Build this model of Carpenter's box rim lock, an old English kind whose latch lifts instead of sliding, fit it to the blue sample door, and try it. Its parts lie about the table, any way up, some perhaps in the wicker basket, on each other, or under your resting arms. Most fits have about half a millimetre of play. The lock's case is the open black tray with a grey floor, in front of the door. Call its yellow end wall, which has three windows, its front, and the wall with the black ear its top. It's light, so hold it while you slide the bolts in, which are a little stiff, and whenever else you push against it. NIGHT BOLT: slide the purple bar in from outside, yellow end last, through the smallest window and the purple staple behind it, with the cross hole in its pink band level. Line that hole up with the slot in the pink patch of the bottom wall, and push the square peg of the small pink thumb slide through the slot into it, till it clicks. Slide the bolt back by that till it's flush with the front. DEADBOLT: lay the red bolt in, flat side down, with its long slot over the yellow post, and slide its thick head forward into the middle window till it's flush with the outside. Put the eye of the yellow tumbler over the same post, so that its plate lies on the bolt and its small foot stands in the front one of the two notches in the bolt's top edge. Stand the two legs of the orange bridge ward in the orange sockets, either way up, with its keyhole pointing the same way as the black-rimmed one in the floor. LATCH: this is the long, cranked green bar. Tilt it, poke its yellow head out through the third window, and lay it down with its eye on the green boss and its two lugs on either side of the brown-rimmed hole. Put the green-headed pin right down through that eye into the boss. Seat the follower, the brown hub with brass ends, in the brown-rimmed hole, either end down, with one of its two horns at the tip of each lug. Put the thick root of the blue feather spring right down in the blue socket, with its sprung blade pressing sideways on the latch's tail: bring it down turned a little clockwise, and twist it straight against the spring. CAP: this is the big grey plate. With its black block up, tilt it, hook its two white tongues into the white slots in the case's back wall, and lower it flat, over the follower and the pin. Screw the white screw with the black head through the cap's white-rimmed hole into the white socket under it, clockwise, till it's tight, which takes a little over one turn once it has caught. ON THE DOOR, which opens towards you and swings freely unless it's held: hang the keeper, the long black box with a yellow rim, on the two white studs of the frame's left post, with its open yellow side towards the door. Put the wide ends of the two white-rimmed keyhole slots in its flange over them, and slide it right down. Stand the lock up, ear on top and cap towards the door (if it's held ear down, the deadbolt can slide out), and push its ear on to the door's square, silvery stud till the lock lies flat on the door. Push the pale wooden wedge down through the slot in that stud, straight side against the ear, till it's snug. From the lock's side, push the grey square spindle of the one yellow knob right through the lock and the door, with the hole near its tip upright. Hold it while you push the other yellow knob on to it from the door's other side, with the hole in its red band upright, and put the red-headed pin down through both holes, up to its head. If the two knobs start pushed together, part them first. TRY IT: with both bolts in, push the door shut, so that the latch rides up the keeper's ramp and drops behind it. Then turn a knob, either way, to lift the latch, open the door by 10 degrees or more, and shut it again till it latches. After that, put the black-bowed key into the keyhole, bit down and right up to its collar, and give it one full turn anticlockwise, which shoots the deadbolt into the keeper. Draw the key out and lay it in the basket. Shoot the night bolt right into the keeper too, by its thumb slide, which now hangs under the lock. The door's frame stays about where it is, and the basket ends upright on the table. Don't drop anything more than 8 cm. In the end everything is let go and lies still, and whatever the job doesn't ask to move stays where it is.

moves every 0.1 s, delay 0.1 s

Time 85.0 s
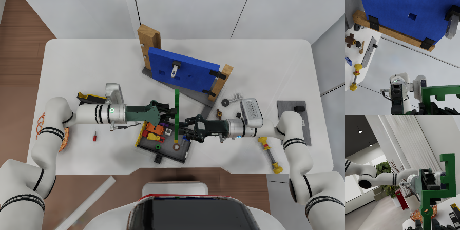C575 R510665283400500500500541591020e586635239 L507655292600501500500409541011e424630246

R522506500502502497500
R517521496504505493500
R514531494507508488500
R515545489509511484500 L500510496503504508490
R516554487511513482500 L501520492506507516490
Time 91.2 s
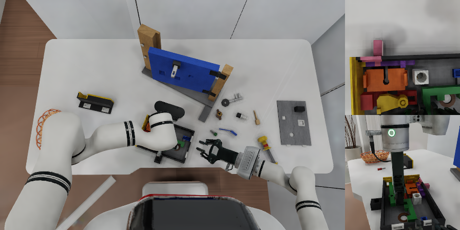C575 R528703274418542539543500590020e588638199 L498715276501600500595499468012e448617266

hold
hold
L499500502
L498500502
L499500502
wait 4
R521505501498505496509 L499500501500500500514
R542508503495510492509 L499500500500500500507
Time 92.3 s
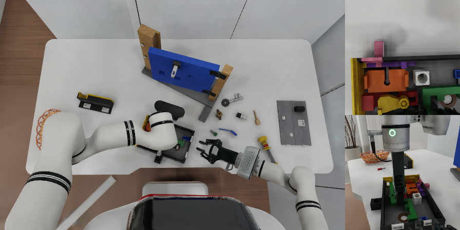C575 R530703274419543539544500590022e589638198 L498715276501600500595499468012e448616266

R561513503493514488506 L500500500500500500505
R567514503493516486500
R558513501494513488500 L500486499
R546511500495510491500 L500473499
R524506500497505495500 L496476500502506498500
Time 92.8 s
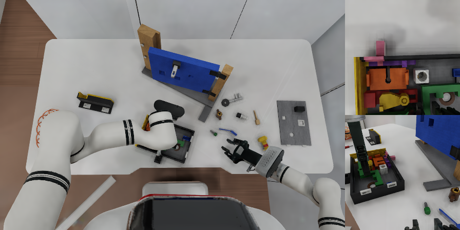C575 R557708275439561550563501577029e594632190 L498711276501600500595499468019e446615266

R508502499 L492485498503511496500
L486493496504517495500
L484496495506521493500
L481498493506522492500
L480498494506523491500
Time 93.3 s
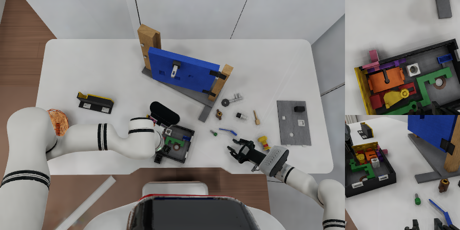C575 R561709275442564551565500576029e595631189 L493705274512599505580493441019e432611266

L480498494506522491500
L480498493506522492500
L481498492506522492500
L481497493506522492500e463488475
L481497492505522492500e467486475
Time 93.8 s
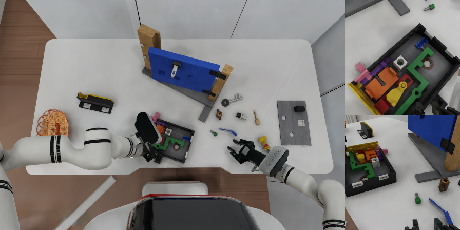C575 R561709275442564551566500576029e595631189 L485704270531595506543492410019e411605258

L482497491504521491500
L481498492505520491500
L481497494505520491500
L484497495504516493500e486496482
L487497497503512494500e487507477
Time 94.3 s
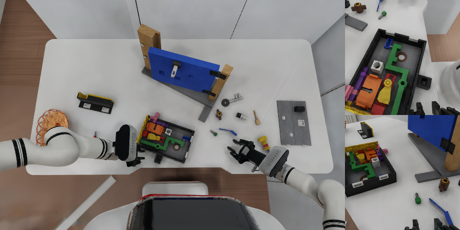C575 R561709275442564550566500576029e595631188 L476702266547588498498499400019e399596251

L493500493499505497500
L498500495
hold
hold
hold
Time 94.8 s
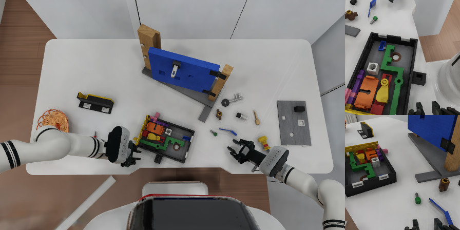C575 R561709275442564550566500576029e594632189 L473702265550587495491500400019e396598246

R489502509
R478505518500501500500
R472505522
R475506520
R481507516500500500500
R486508513
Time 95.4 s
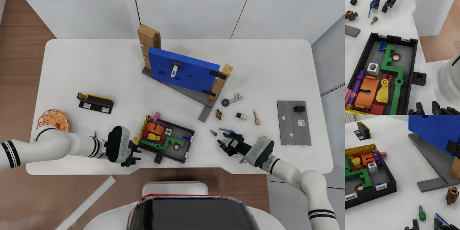C575 R552712283443564551566500575029e592635194 L473702265550587495491500400019e396598246

R488510511
R488510510
R492506506500500500471
R496501503501500500471
R498500501501500500484
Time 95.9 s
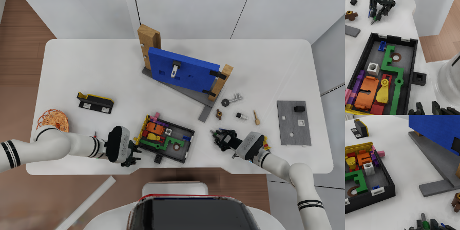C575 R547716287443565550566500575014e589638198 L473702265550587495491500400019e396598246

R498500500500501500489
R499500501500501500489
R499500501500500501489
hold
hold
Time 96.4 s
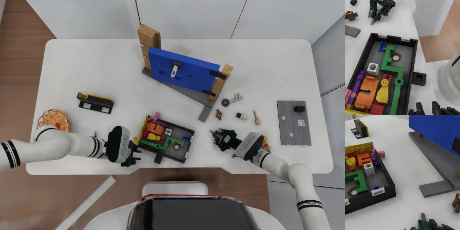C575 R547717287443564551566500575012e589638198 L473702265550587495491500400019e396598246

hold
hold
R499487500499501500490
R498475500
R494479497494504499490
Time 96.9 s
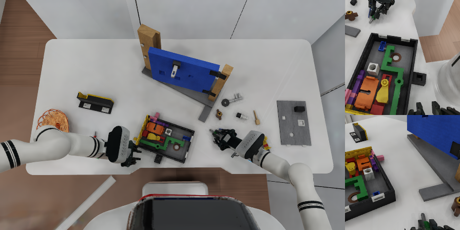C575 R546712288443564551568502574012e589637197 L473702265550587495491500400019e396598246

R491489493488509499490
R485492494486511498490
R481494494482514499490
R476493494481515499490
R475493495481515499490
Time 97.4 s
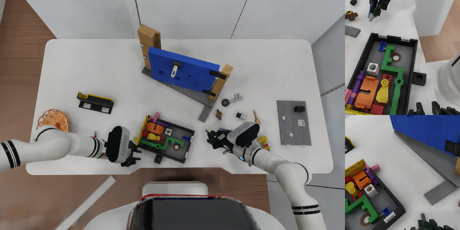C575 R539706285453577543583521552012e586638197 L473702265550587495491500400019e396598246

R473492495481515500490e483511530
R473491496481515501490e488508537
R475490496482514500490
R474490495481515500490
R471491494481515501490e484500544
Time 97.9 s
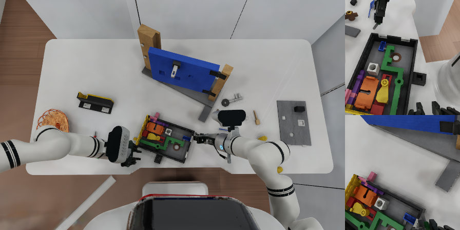C575 R527703282463589526593536511012e574643213 L473702265550587495491500400019e396598246

R472493494481516501490e493495545
R474494495482515500490
R475495496483516500490
R472497494483517501490
R473498494483518501490
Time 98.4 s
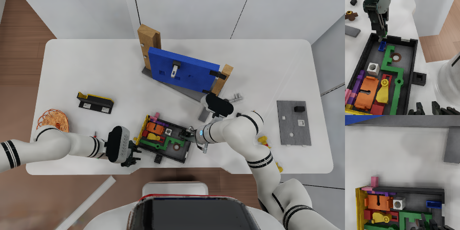C575 R514700280465594505587534465012e568641233 L473702265550587495491500400019e396598246

R474498494483518501490
R473498494484518501490
R473499494484518501490
R473498494484518502490
R473498495484519502490
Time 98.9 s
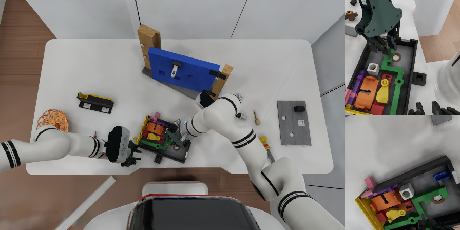C575 R501700277462592489566519427012e562636244 L473702265550587495491500400019e396598246

R474499495484518501490
R480502496488513501490
R485505497492509501490
R492514498495506500490
R496522499
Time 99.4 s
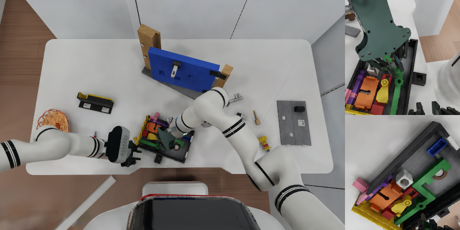C575 R491703275455587480543501410011e559633250 L473702265550587495491500400019e396598246

R499514500e504498504
R499503500e504498504
R501499503
R501500501
hold
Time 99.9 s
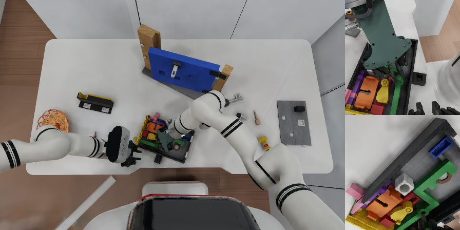C575 R490707275455587479542500409011e560632251 L473702265550587495491500400019e396598246

hold
R501500501
R502500501499499498490
R502501500
Re504497505
Re505498503
R501499502
hold
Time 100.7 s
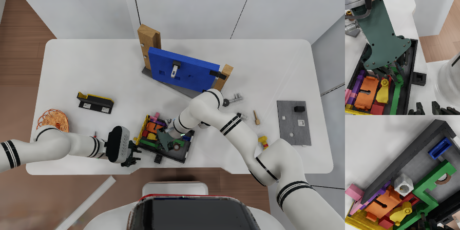C575 R490707275457587478543499410011e560631253 L473702265550587495491500400019e396598246

hold
hold
hold
hold
hold
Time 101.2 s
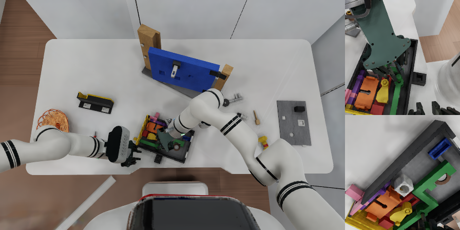C575 R490707275457587478543499410011e560631253 L473702265550587495491500400019e396598246

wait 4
Re505498503
Re505498503
hold
hold
hold
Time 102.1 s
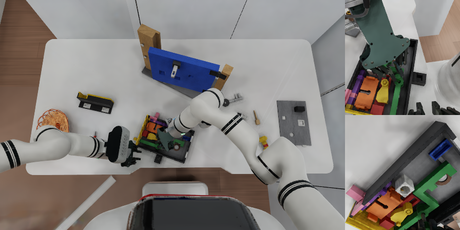C575 R490707275457588478543499410011e561630254 L473702265550587495491500400019e396598246

hold
hold
hold
hold
hold
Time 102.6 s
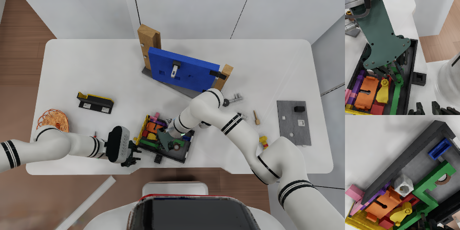C575 R490707275457587478543499410011e561630254 L473702265550587495491500400019e396598246

hold
R500502500
R500505500e506495507
R500505499e507493509
R501503503
R501504503
R501504501
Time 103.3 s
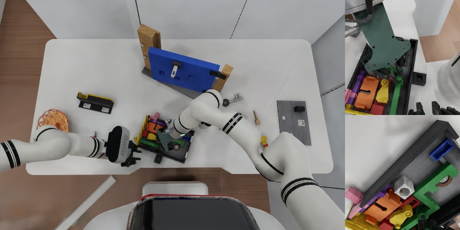C575 R490709275457587478543499410011e563628256 L473702265550587495491500400019e396598246

R499502499
Re502497504
Re502497504
R500499502
hold
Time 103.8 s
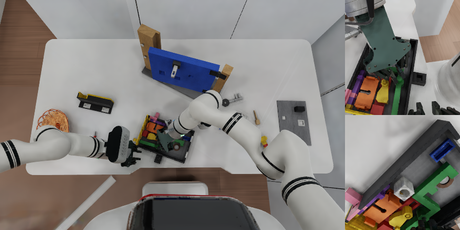C575 R490710275457587478543499410011e563628257 L473702265550587495491500400019e396598246

hold
R500503499
R500505499
R500504499
R500505499
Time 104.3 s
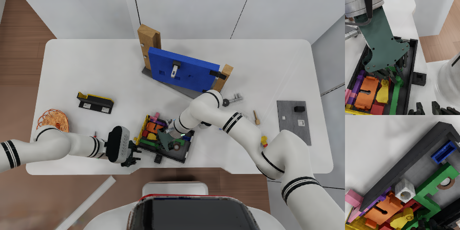C575 R490710275456587478543499410011e563628257 L473702265550587495491500400019e396598246

R501507499e502495505
R501507499e502495506
R502503503
R502501502
R502501502
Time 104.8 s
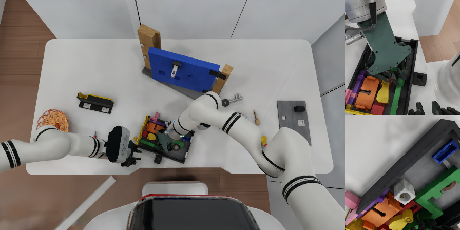C575 R490712274456587478543498410011e564627258 L473702265550587495491500400019e396598246

R502501502
R502501502
R502501502
R502501502
hold
hold
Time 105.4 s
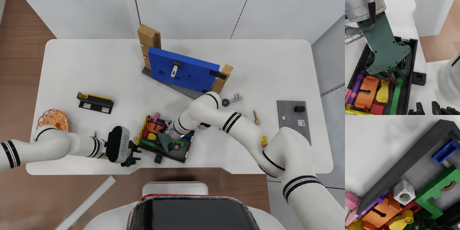C575 R490712275457587478543499410011e564626258 L473702265550587495491500400019e396598246

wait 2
R500500500500500499514
R500500500500500499507
hold
R498499498
R498499498
R499499498
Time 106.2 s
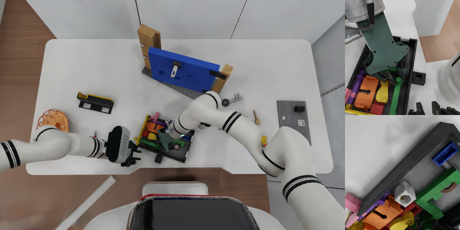C575 R491712275458588478543499410018e564626258 L473702265550587495491500400019e396598246

R499499499
R505487503
R513475507
R524475512501502499540
R531481514501503498540
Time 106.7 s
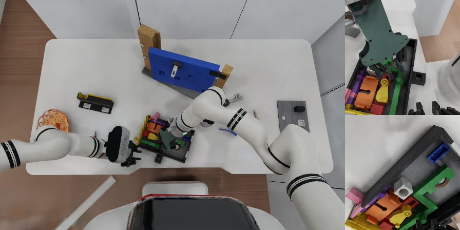C575 R493706276457588478543498410025e568625259 L473702265550587495491500400019e396598246

R545482518502503497528
R556479522502505496509
R564479525502506494500
R565479525502505494500
R563481528503506494500
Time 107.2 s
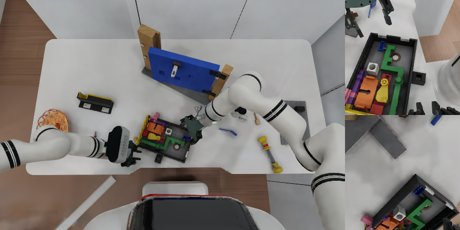C575 R518695284462591483537498407059e585619260 L473702265550587495491500400019e396598246

R562484532503507493500
R559490538503508493500
R556496543504509492500
R544498538504507494500e502490505
R533498531504505495500e498493505
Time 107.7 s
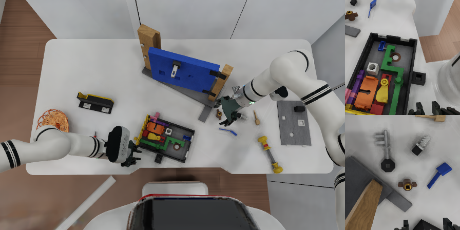C575 R548690301471595492525499403059e595610261 L473702265550587495491500400019e396598246

R517500514501503497500
R505499505
R500498502
hold
hold
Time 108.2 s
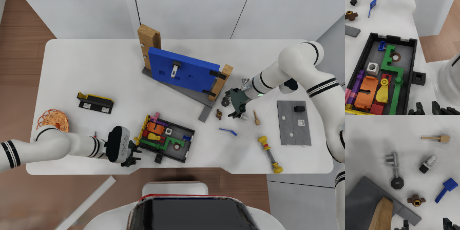C575 R555689307474597495522500402059e594609262 L473702265550587495491500400019e396598246

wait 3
R497517499
R495534499
R493543496
R491542496
R491533496
R492524496
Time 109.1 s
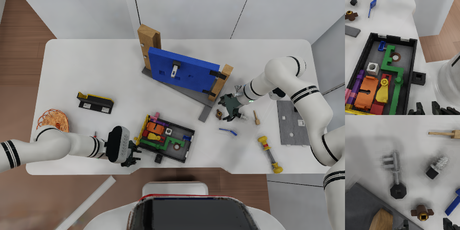C575 R553706307475597495521500402059e589615262 L473702265550587495491500400019e396598246

R493520498
R494519498
R495511498500500499460
R497504499500500499460
R498501500501499500460
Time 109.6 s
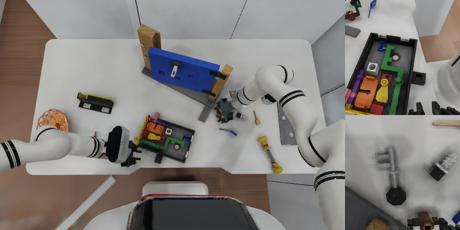C575 R551714306475597495521500402046e585618262 L473702265550587495491500400019e396598246

R499501500500499500460
R500501499500500500460
R499501499500500500460
hold
hold
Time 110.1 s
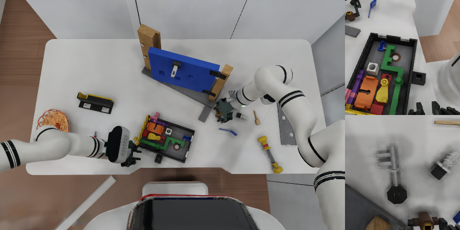C575 R551714306475597495521500402045e585618262 L473702265550587495491500400019e396598246

hold
hold
R500485499
R499470499
R498463495501493500490
R495462488501488499490
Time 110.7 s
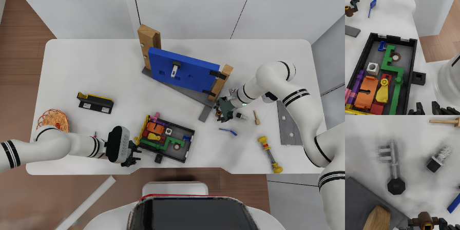C575 R549706305475597494523500403045e588616262 L473702265550587495491500400019e396598246

R487455479500483499490
R484448472501478498490
R483450474501478498490
R485457477501480498490e493489510
R484472481501483499490e489495508
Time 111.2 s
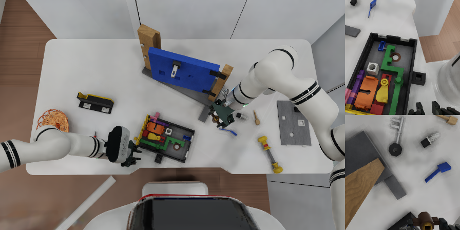C575 R541683293480597487554500416045e591609264 L473702265550587495491500400019e396598246

R482486482500485500490
R478500482499485500490
R474509482500485500490
R465524479499482501490
R458534476499479501490
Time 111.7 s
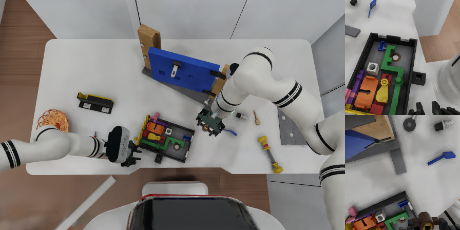C575 R530682284485597482576500435045e582610267 L473702265550587495491500400019e396598246

R454538474499480501490
R454537475499480502490
R465531481499485502490
R474524485499490501490
R487524493499495500490
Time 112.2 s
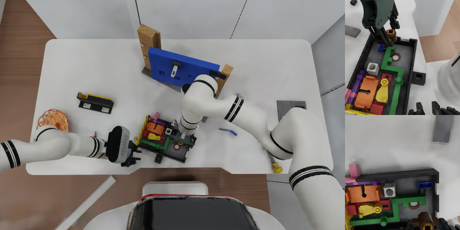C575 R510700274490597477593500463045e564616267 L473702265550587495491500400019e396598246

R493526496
R499515499
R498503498
hold
hold
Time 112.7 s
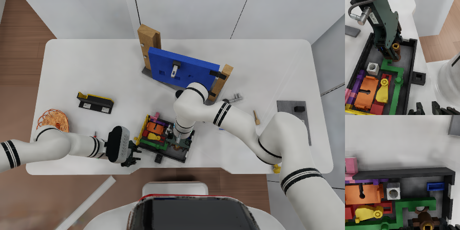C575 R508708273491597476594500466045e559618265 L473702265550587495491500400019e396598246

hold
hold
R500500502
R500500503501500500490
R500500503
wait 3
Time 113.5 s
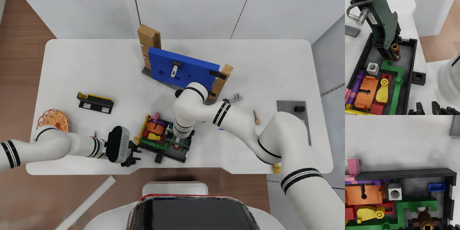C575 R508708274491597476594501466045e559618265 L473702265550587495491500400019e396598246

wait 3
R501504500
R501508500
R500506499
R499505498e502497503
R499506498e502496503
R499505501
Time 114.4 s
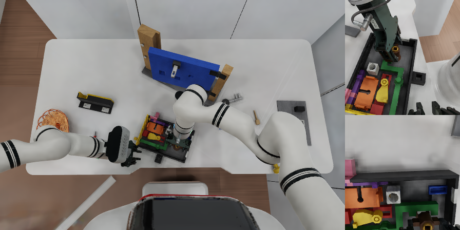C575 R508711273491597476594500466045e558618265 L473702265550587495491500400019e396598246

R500503501
R500503499
R499505498
R499506498
R499504498e501496503
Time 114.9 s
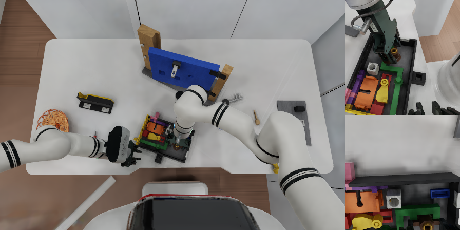C575 R508713274491597477594500466045e558618265 L473702265550587495491500400019e396598246

R499502498e502496503
R499502498
R499502498
R499502498
R499502498
R499502498
R499502498
R499502498
R499502498
R499502498
R499502498
R499502498
R499502498
R499500498498502500490
R499497498496504499490
